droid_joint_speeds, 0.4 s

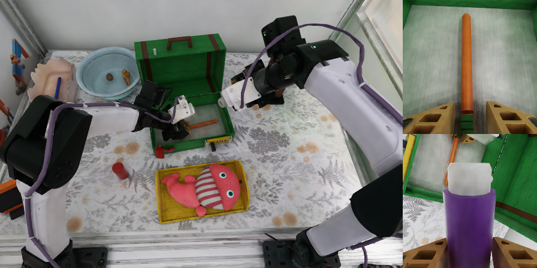R joints 17 97 92 -56 -14 -105, 387 -147 215, 36 36 -86, 73 47 50, 33. L joints -28 123 73 -6 32 38, 394 -1 20, 18 -70 -69, -97 -26 1, 26. Camera -5 1 702, 48 -7 -88, -4 -100 6

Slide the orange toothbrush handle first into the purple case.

[0.00, 0.00, 0.00, 0.00, 0.00, 0.00, 0.76, 0.00, 0.00, -0.01, 0.01, 0.00, 0.00, 0.72]
